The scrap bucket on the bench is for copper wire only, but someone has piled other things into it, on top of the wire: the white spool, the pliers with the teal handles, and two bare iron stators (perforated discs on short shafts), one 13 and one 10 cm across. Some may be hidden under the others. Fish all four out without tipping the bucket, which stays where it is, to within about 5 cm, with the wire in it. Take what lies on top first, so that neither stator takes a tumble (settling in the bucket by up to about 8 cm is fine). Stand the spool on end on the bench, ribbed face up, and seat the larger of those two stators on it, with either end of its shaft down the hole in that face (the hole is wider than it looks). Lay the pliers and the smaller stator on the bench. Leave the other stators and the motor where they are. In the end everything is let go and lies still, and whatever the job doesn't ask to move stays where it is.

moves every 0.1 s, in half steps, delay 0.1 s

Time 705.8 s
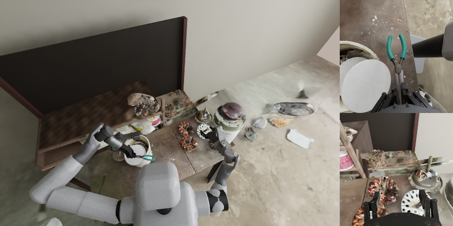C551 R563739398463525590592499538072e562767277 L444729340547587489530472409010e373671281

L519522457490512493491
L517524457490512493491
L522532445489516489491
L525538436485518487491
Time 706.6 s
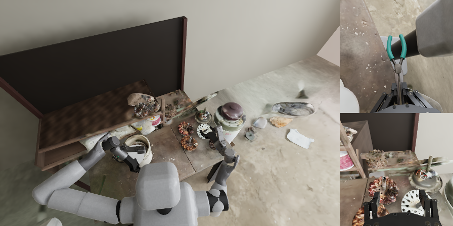C551 R563739398463525590592499538072e562767277 L452741321553578467506457410010e370678280

L511532461491512489491e492536501
L507536464493510487491
L505550462495512486491
L503560454493514483491
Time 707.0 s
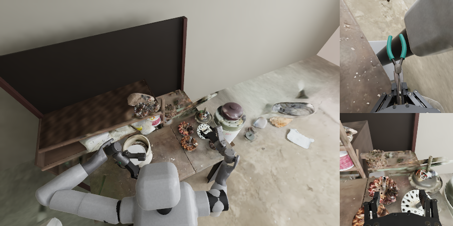C551 R563739398463525590592499538072e562767277 L454749313556572458494454412010e368684280

L502540468495510490491
L493544479499504488491e493536485
L483560487505506482491e490546475
L481566485501504480491
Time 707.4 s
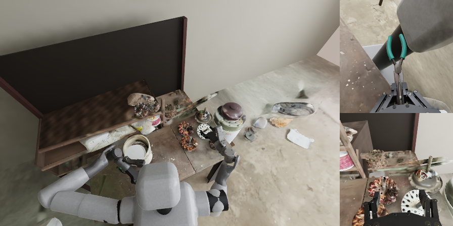C551 R563739398463525590592499538072e562767277 L453760308559566454482455412010e367690278

L487542489499502488491
L480542503505498488491
L469552518513498485491
L460560519513494485491
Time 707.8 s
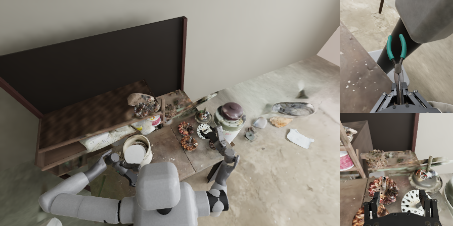C551 R563739398463525590592499538072e562767277 L449770307566562456476462411010e366695275

L473540512509496491491e497522482
L471534518511494493491e497520482
L466538532517492489491
L455546537519490489491
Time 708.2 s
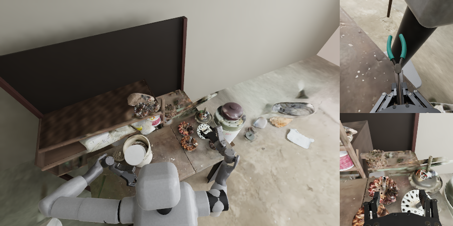C551 R563739398463525590592499538072e562767277 L444777311571560463475472407010e366698272

L468532522511494493491
L468530526511492493491
L463534537517490491491
L457538541519490491491
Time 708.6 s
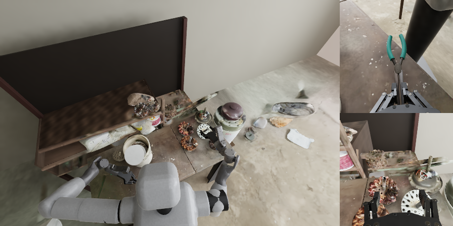C551 R563739398463525590592499538072e562767277 L436785319577559476479487403010e366699272

L468546530514492495491
L477554518508494497491
L488546503
L496536498e503518516
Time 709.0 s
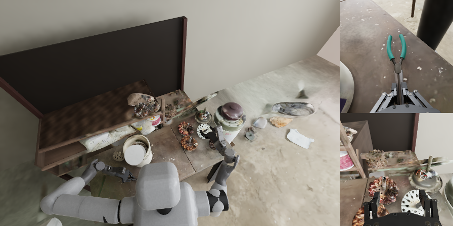C551 R563739398463525590592499538072e562767277 L430793325581557485484497401010e366700275

L500520498498500500521e502516504
L500508500500500500521
L500502500500500500517
hold
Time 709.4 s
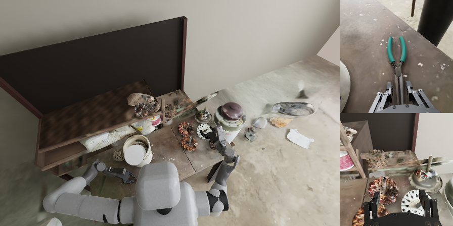C551 R563739398463525590592499538072e562767277 L430797325581557485484497401028e366702277

hold
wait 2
L500486500
L500472500
L496456504
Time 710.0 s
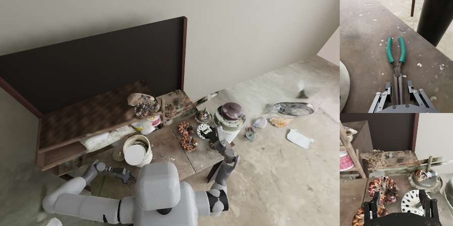C551 R563739398463525590592499538072e562767277 L430796324580557485484496401029e366702276

L492448503
L490456505
L492466505
L496482504
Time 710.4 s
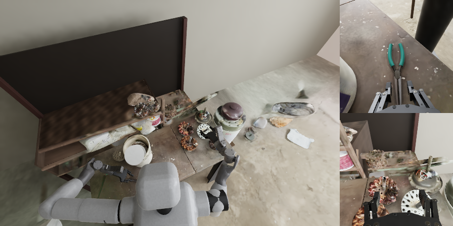C551 R563739398463525590592499538072e562767277 L428788325581557485484496401029e366701271

L500492502
hold
hold
L517490485492502501500
L532484470486506501500
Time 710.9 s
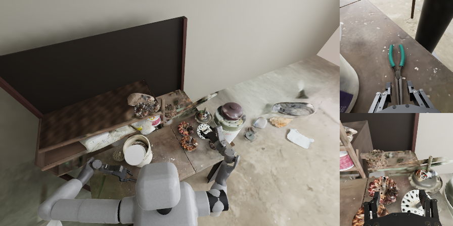C551 R563739398463525590592499538072e562767277 L428786325580557484484495401029e366700270

L547476461482508501500
L553474458480508503500
L555470458480508503500
L534480474488506501500
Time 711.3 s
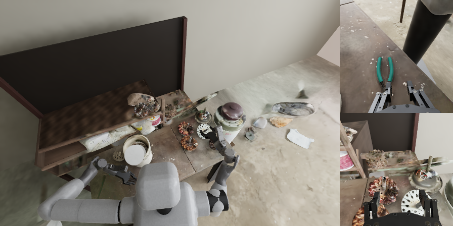C551 R563739398463525590592499538072e562767277 L437782317578556473480481404029e366700270

L546468469482506505500
L568448453469506508500
L573424461467502510500
L562416478469496516500
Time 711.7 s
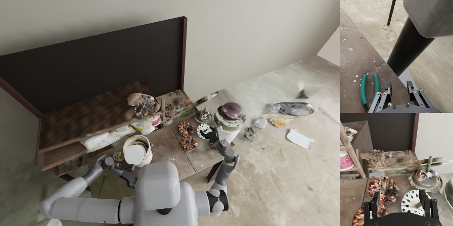C551 R563739398463525590592499538072e562767277 L446775310576554463479466408029e366700271

L537410511477486516509
L518408533483478517509
L494414560491470517508
L479418573495468518500
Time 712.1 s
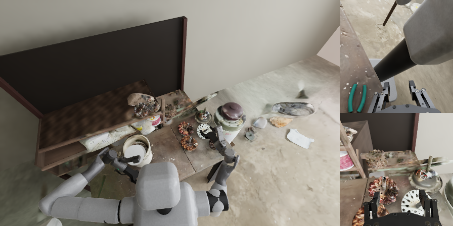C551 R563739398463525590592499538072e562767277 L454755312574555461497444417038e366697272

L464426584499464516500
L457432589503464512500
L458448579503468508500
L463460565504474506500
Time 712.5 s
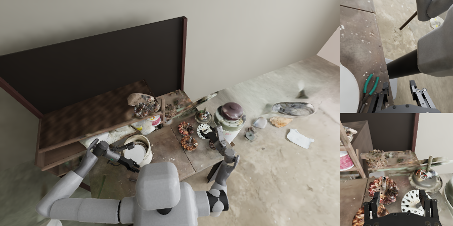C551 R563739398463525590592499538072e562767277 L447741328575562478523444421040e366695271

L464466559504476506500
L475478540504484504500
L475480540504484504500
L466478552502480504500
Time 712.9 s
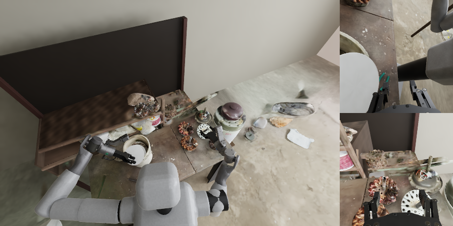C551 R563739398463525590592499538072e562767277 L442736337575565489536446424040e366695271

L459474561502476504500
L473484540502484502500
L471488540502484500500
L460488551500478500500
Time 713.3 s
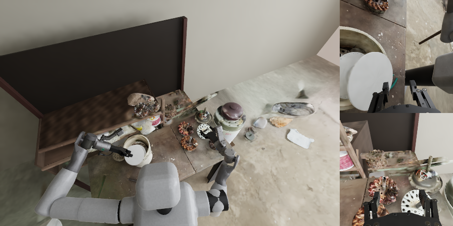C551 R563739398463525590592499538072e562767277 L434732348575566501548447430040e366694272

L454486559500476502500
L471490538502484502500
L472506528498488498500
L466518526492486495500
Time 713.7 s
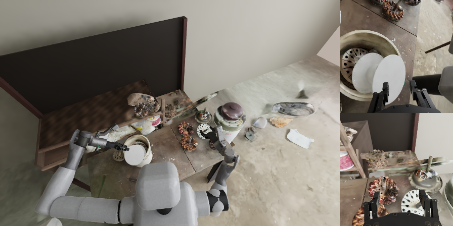C551 R563739398463525590592499538072e562767277 L428730356573567511557448436040e366693273

L464522523490486497500
L473518518492490497500
L481516515494492498500
L490518505494496498500e502488504
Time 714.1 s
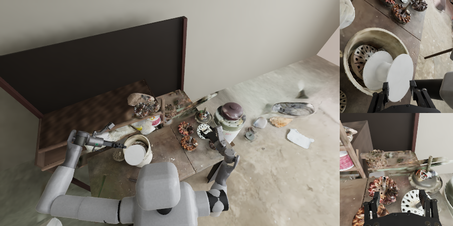C551 R563739398463525590592499538072e562767277 L421733361574565515561443445040e366693274

L494518496494500500500e502486504
L494516496494500500500
L496512496
L498514494496502498500
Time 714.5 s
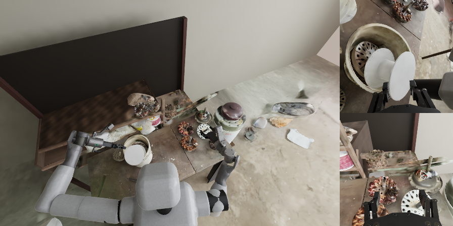C551 R563739398463525590592499538072e562767277 L420736361575565513561440447040e366692275

L498516494494502498500
L496516496
L498508498
hold
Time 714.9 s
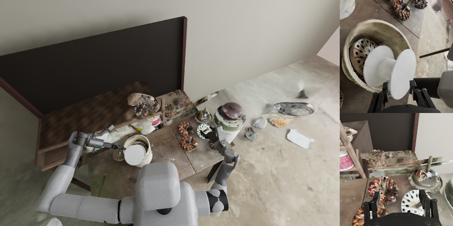C551 R563739398463525590592499538072e562767277 L420738360576564510559438448040e366692275

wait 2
L508518501
L518532503
L530538500
L538538501
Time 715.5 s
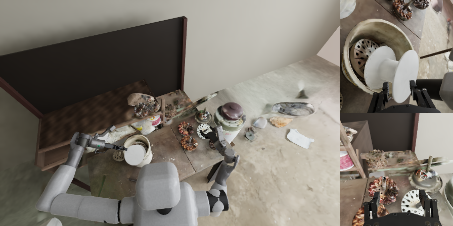C551 R563739398463525590592499538072e562767277 L422742360576564511560438449040e366692276

L532528500
L524520500
L512508501498500502460
L506502498498502502460
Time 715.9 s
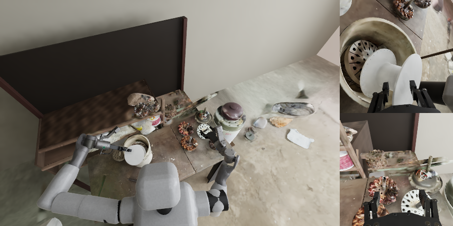C551 R563739398463525590592499538072e562767277 L427747361576564510560438449034e367693277

L502498500500502500473
L498502502502500500482
L498502502500498502482
L498504502500498502483
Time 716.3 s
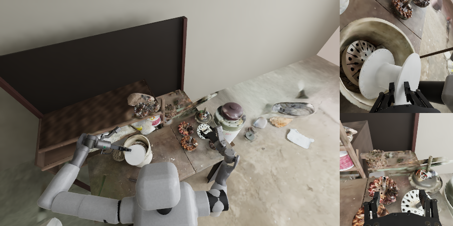C551 R563739398463525590592499538072e562767277 L428747361576564510559438449018e367692278

L508486505
L515468509
L525448514
L527438514502502500485
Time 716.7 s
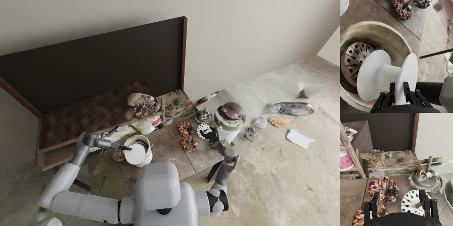C551 R563739398463525590592499538072e562767277 L430743361575565510560438450014e367691279

L519418509502502500488e507468511
L509402509502500500491e508458507
L502394506504500500494
L502394502
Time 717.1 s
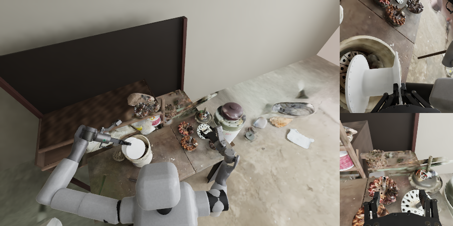C551 R563739398463525590592499538072e562767277 L433730363575566509560438450004e368686281

L500416502
L500438502
L502466500
L502484500
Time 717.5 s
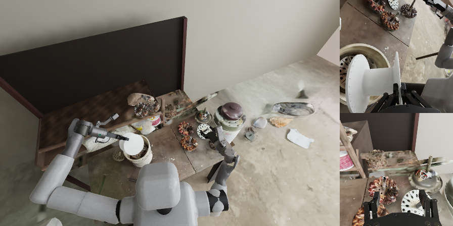C551 R563739398463525590592499538072e562767277 L433714363575565510560439449004e371674281

L502494498
L504494498
L504494498
L504494498
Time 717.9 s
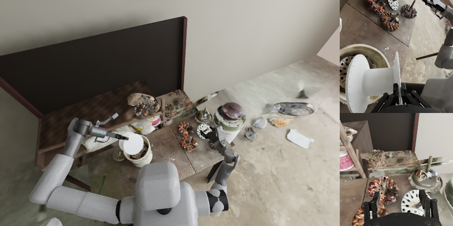C551 R563739398463525590592499538072e562767277 L433712363575566510560439449004e372672280

L502496498
hold
hold
hold
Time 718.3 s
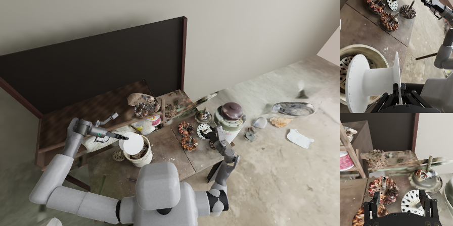C551 R563739398463525590592499538072e562767277 L433712363575565510560439449004e372672280

hold
L519496509510502503497
L537492519522504508497
L551490522529506512497
L556488524533508514497
L558492524535508517497
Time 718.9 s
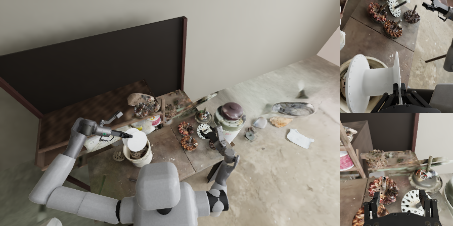C551 R563739398463525590592499538072e562767277 L439711367572567517562449441004e372672280

L558498524535508517497e503498510
L559504522533510518497e505498514
L561510522531510518497
L559518522531510518497
